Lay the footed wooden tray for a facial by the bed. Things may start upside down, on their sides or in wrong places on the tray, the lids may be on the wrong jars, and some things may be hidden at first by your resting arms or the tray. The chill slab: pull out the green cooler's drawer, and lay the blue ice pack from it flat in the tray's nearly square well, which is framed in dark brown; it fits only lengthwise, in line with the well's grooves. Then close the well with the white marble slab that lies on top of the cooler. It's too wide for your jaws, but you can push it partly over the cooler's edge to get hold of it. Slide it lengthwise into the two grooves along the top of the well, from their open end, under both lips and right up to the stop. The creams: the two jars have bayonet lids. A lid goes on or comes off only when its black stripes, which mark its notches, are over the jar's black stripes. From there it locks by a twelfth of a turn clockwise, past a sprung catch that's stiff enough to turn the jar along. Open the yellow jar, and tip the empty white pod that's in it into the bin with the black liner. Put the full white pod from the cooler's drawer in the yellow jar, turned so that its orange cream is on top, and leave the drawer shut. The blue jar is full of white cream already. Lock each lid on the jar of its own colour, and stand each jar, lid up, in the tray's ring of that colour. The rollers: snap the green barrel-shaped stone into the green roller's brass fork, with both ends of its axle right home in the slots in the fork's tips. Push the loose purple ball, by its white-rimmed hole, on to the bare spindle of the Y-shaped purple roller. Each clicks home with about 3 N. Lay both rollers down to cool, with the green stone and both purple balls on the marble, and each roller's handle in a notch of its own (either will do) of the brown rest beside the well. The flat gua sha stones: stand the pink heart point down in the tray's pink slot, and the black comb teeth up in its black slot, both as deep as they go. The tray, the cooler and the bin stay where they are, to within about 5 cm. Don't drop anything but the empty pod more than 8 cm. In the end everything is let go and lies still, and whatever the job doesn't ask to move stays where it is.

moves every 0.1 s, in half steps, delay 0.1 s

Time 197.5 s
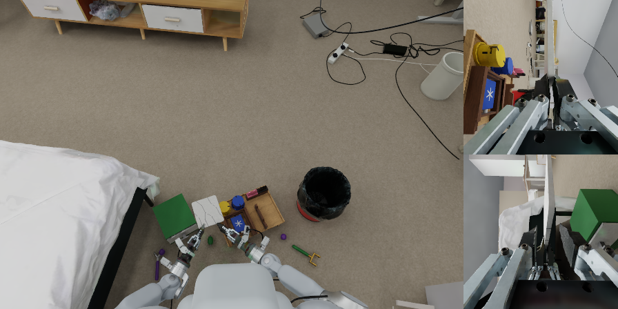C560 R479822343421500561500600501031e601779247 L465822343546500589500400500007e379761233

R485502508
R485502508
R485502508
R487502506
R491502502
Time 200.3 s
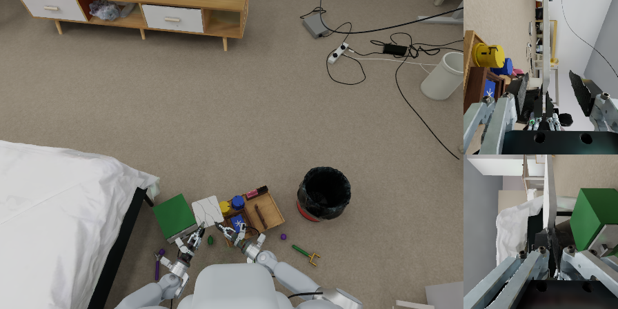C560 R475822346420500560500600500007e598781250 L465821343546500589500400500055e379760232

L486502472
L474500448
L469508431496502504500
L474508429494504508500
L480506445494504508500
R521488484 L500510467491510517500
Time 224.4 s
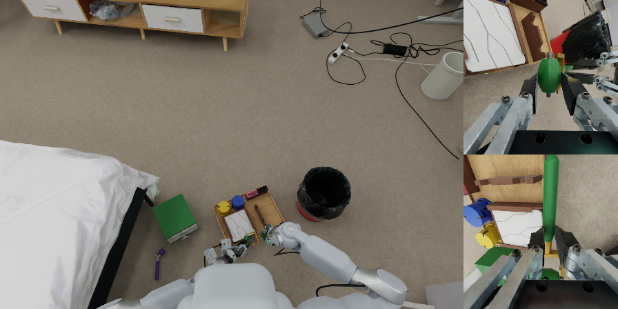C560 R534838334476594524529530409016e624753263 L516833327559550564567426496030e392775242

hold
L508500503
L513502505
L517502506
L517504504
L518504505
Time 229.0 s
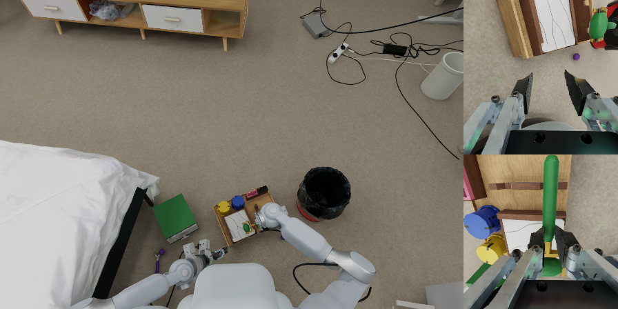C560 R528843350489598516535519408016e606764281 L487841318551574543580441507043e375756241

R485522552491498484490e440494574 L438524491485504511500
R473520565489498485490e427486589 L421528496484502515500
R488514546494500487490 L446518500491502511500
R490514531493500490490 L446518500492502510500
R486518526491500490490 L437524493485504511500
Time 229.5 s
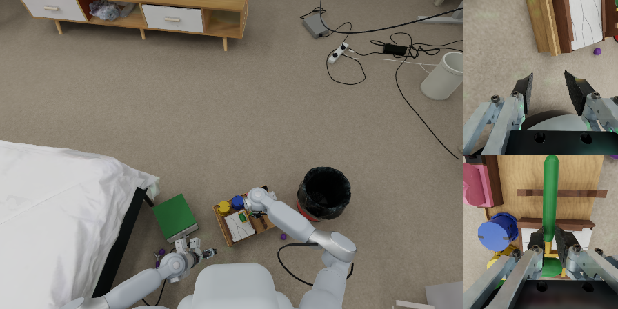C560 R525846363499599512538511408016e594761296 L474846316546582534585448510043e372751241

R481516536493498490490e444480551 L422528498485504513500
R489512524495500494490e464476541 L445518505491502511500
R500506508 L443520500491502511500
R497506494 L436522496487504512500
R491506490 L421528496484504515500
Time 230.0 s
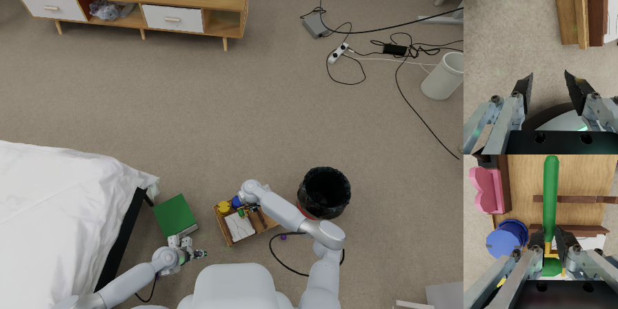C560 R523848370505600508539505408016e586757305 L460852313539590521590458512043e370746243

R491504490e496496504 L445518502490502509500
R492504488e497494506 L443518500490502509500
R496502493 L435522494487504512500
R495504491 L421528496487504515500
R492502494 L443520497490502509500e495482524
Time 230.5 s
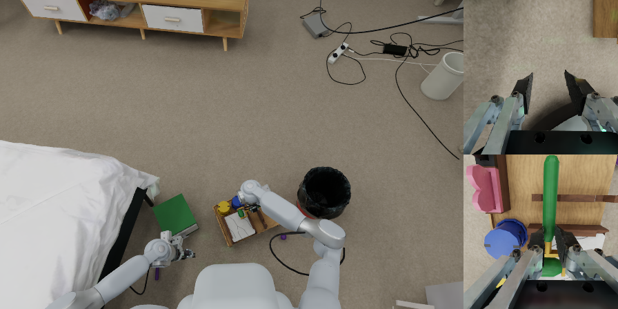C560 R523848369506600507539505408016e586756306 L445857312531595508594468512043e369744245

R496502496 L442520496488502511500e495480527
L432522494485504513500
L422528495485504513500
L448520499490502509500
L445520496488502511500
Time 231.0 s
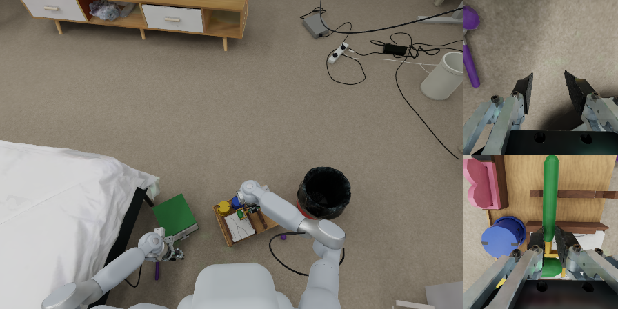C560 R522849368505600506539504408016e585756306 L430863310523597496597478512043e368740252

L434522493487504512500
L418526493485504516500
L439518496490504512500
L443518497490504509500
L438520494488504511500
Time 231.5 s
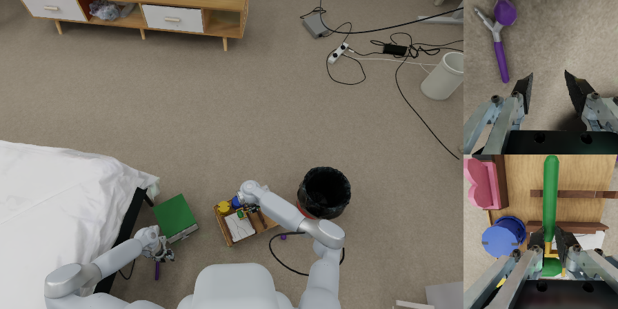C560 R522849368505600506539504408016e585756306 L417868307514598485599487511043e369732266

L429520497488504514500
L443516497488504511500e524468568
Re500492506 L460510498494502508500e520476549
Re500492506 L464506503495502507500
L469508496494502505500
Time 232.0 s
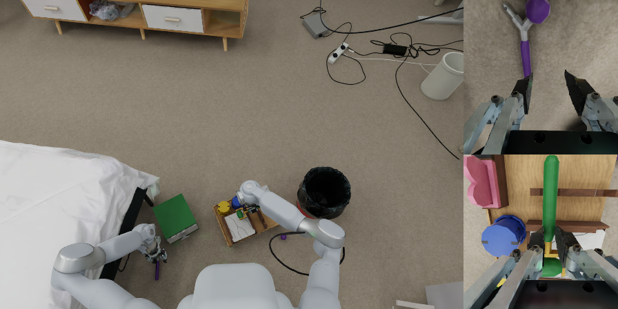C560 R522849368505600506539504408016e585756306 L406872306507597477599495509043e373725280

L474508502497502506500
L477506499496502504500
L480504499e518486535
L479504500497500506500
L477504499497500506500
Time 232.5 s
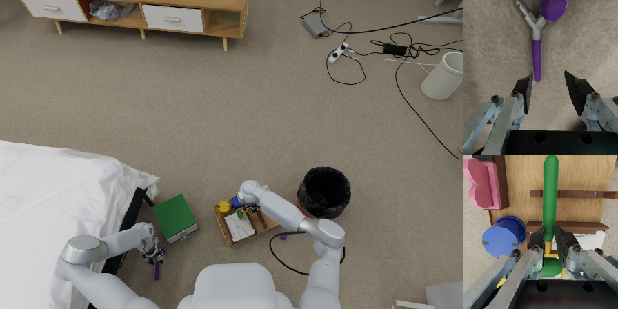C560 R522849369505600507539504408016e586755307 L402873305505596473600497508043e376723286

L482506501496502504500
L487504501e521486532
L493500501e514486525
L491498502
L494500500
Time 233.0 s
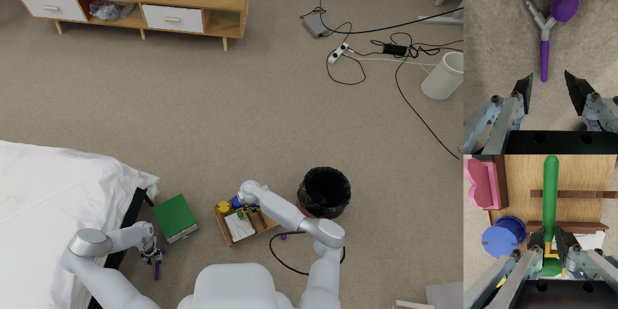C560 R522849368505600506539504408016e586755307 L399874305502595470600501507043e380722292

hold
hold
R501518499 L494522508
R501534499497500503490 L494542514
R502532493 L495534510
R500526494 L494528505e530512530
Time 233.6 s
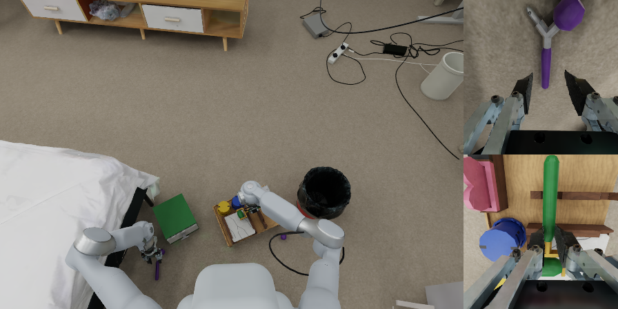C560 R523852369504600506539504408016e585756306 L398879307502595470600501507043e383725294

R497522500 L497530506e535510536
R497522497 L493528504
R499518496 L490524504
R497512497 L494516497
R496506496e498512491 L499514499e523502522
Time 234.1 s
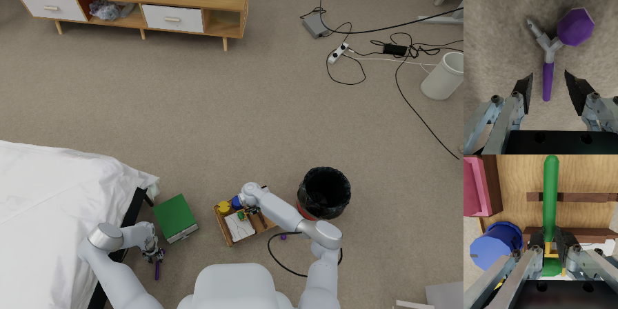C560 R523857369504600506539504408016e584758305 L397885308501596471600501507043e389729299

R497504497e498512491 L501514499e530502527
R494502497 L496514501
R494500497 L493514501
R496500498 L499516499
R497500497 L502512496e522504515
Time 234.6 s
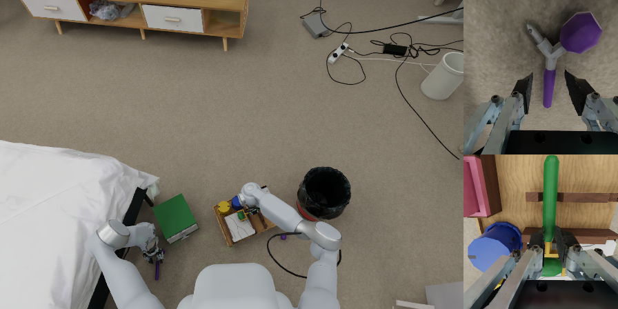C560 R523857369504600505539503408016e583759305 L397888308501596471600501507043e393730302

L501506499e519500515
L497500500
hold
hold
hold
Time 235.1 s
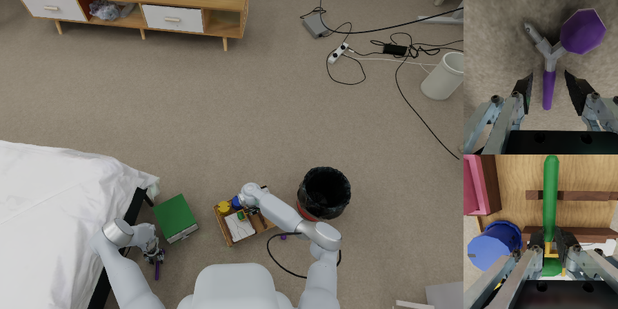C560 R522857368504600505539503408016e583759305 L397889308501595470600501507043e395731304

R500500500500500500537 L500500500501500499460
R500500500500500500537 L500500500500500500460
R500502500500500500531 L499500499500500500468
R500502500500500500512 L500500497500500500484
L501500499500500500484
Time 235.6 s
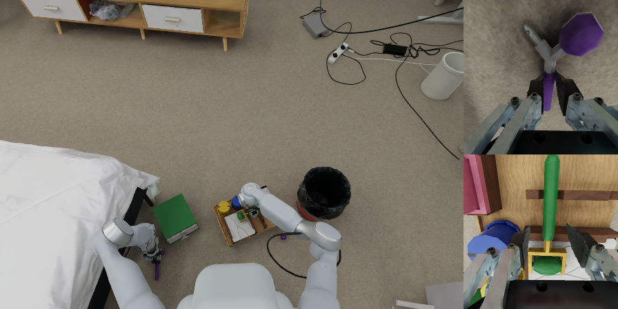C560 R522857368504600505539504408050e583759305 L397889308501596471600501507017e395731304

L500500497500500500484
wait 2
R501476499 L506470497
R503452497 L510442496500502500490
R514428495504490499500 L529424506508516500490
R524420491506482497500 L545420508513530502490
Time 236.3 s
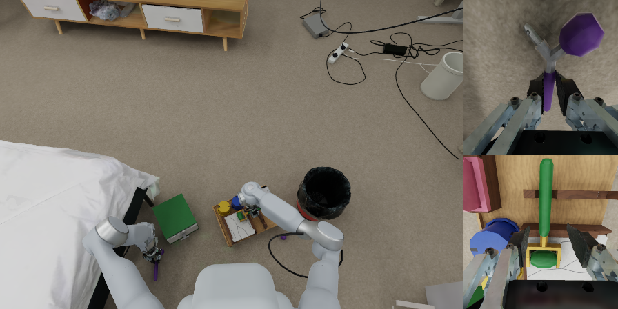C560 R523852367504600505540503408051e586757304 L397882308499596472600502505017e393724304

R535428479507474496500 L559428503514536501490e506418516
R538438473509470495500 L555440507514536501490e513432518
R543454467507468493500 L548446502514538503490
R543464467507468493500e561448487 L549448507515536502490
R545478467507468493500e559448484 L552450504514536501490
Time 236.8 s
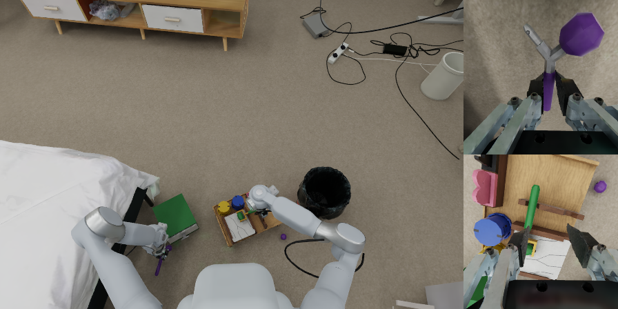C560 R532837362506599512560506421051e601749301 L408866311490599488596507474017e393706306

R550486468506466492500 L549452507514536501490
R547500465505468493500 L548456508515536502490
R545508467506468495500 L546460506515536502490
R547520463506468495500 L548464505516536499490e507478502
R546532458505468493500e541472468 L546464506516536499490e503482500
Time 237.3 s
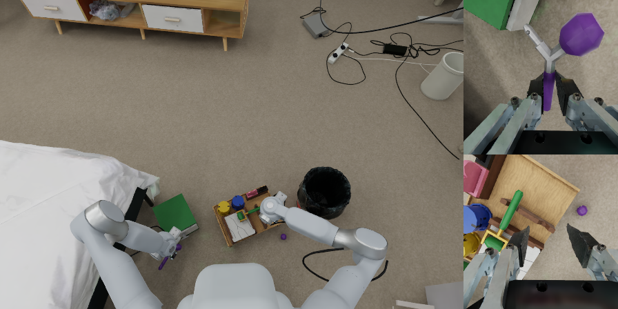C560 R544836355507598521581507442051e614740294 L419855315487599507583515446017e397697308

R546544458505470493500e535476468 L546466506516534499490
R548546464506470492500 L546466506516534499490
R532532473502482496500 L528478501507522499490
R527538470500484497500 L525482501507520499490
R531546477504478496500 L529478508511526501490
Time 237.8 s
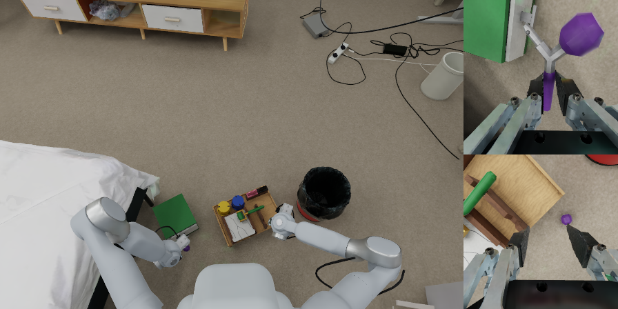C560 R554845348505596527593505463051e622736286 L429848317491597522566522428017e399693309

R535548468500482494500 L530482503510522499490
R533550470500484494500 L528482504510522499490e504496502
R531556477504480496500 L529480506510526499490
R534558472502484496500 L528482504510522499490
R534560472500486494500 L528482507510522499490
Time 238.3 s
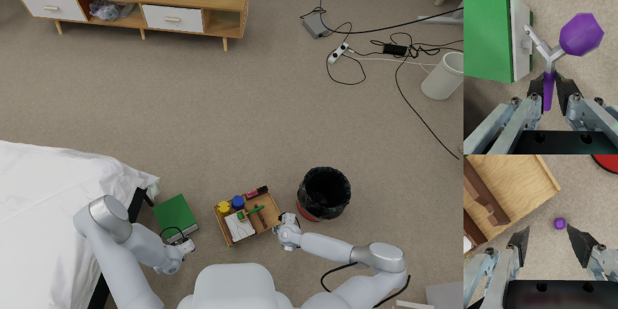C560 R560857343503595532598503480051e624737282 L436843319497594533549530418017e402691311

R529564479503484494500 L532480506511528498490
R526556479500486494500 L527482505510522499490
R525552480500490497500 L528482504510524499490
R520552487501488499500 L539476510514534498490
R518536484500494497500 L541476509516536499490
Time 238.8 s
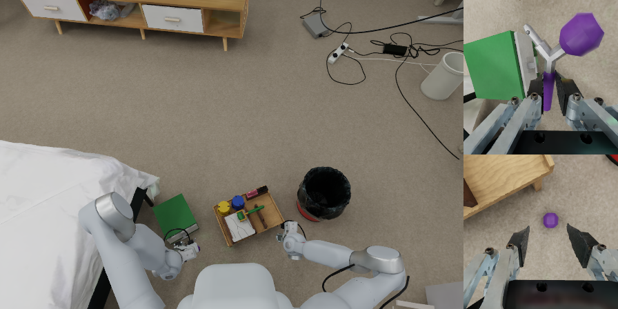C560 R565868340502594534600501492051e624739280 L443839321505591541533537413017e405690312

R510514491e500510492 L541478509513536499490
L542480508513536499490e513494505
L539480510514536498490e507496502
L522490504509520498490
R504498502 L518490505507516499490
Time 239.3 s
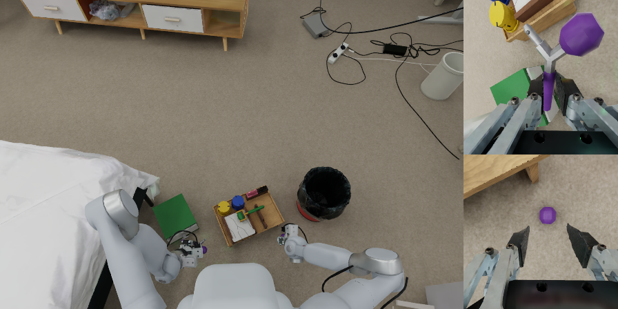C560 R567873337502594534600500495051e624741279 L454833323523585548503549413017e410688315

L527488508508522500490
L525488507508522500490
L514492506506512500490e494498497
L510496508504510499490e489498494
L512494508504512499490
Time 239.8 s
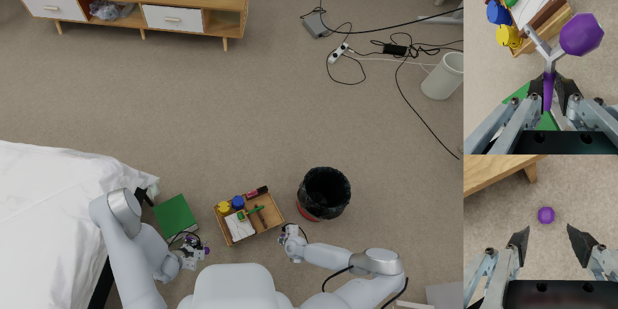C560 R568873337502594534600500495051e624741279 L459831324530582549490554416017e412687315

L512494508504512499490
L514494506506512500490
L512494508506512500490
L512494508504512499490e492498497
L505498506503508500490e485500492
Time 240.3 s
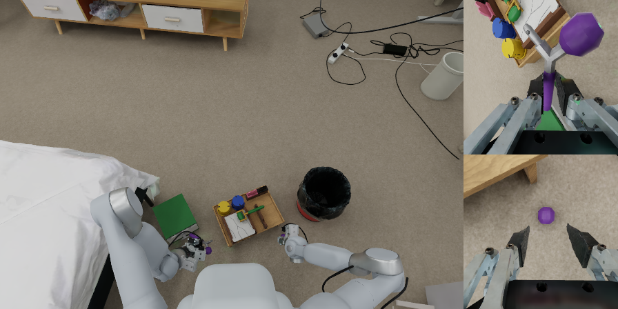C560 R568873337502594534600500495051e624741279 L463829325537580548481557420017e413686316

L501498507
L504498504
hold
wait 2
R500522508500502500500
R499542514500506500500
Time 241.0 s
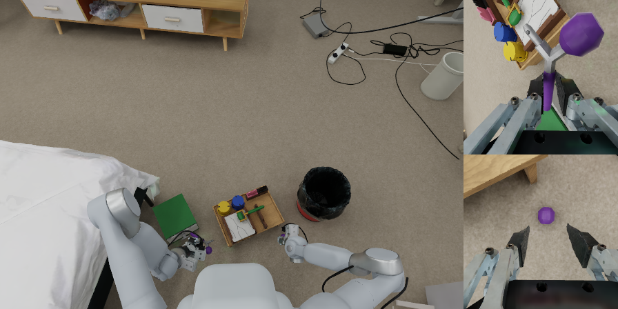C560 R568874338502594534600500494051e623741279 L464829326537579548479558421017e412686315

R500536508
R503532506
R502530509
R501530507
R501522504500502500500
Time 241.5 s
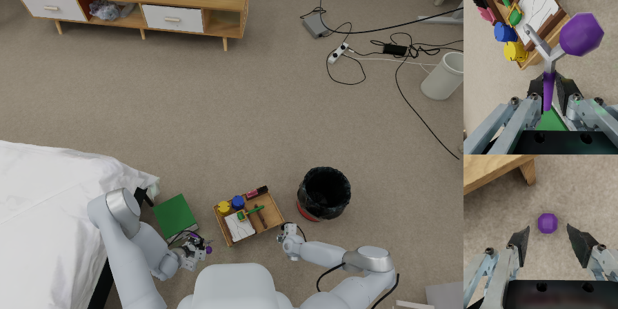C560 R568881341503594534600500492051e620746282 L464829326537579548479558421017e412686315

R501518501
R499518501
R500518503
R500518503
R501518501
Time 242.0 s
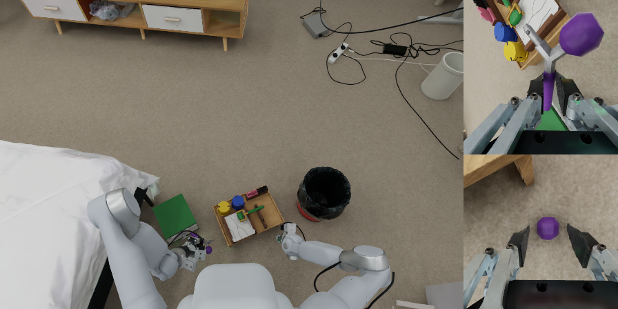C560 R568885342503594535600500492051e618748283 L464829326537579548479558421017e412686315

R499514499
R499508499
R497506497
R497504497
R497504497
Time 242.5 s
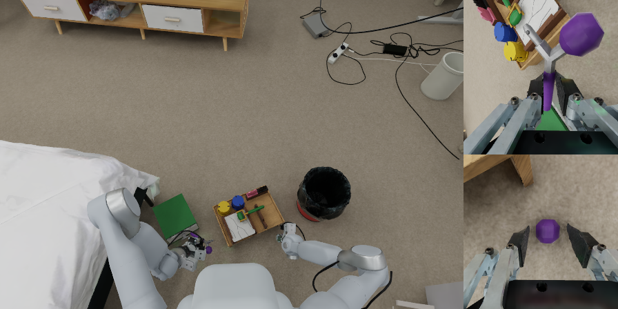C560 R568887343503594535600500491051e617750283 L464829326537579548479558421017e412686315

R499504496
R499504496
R499502496
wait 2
R499500499500500500460
R499500499500500500460
R499500499500500500460
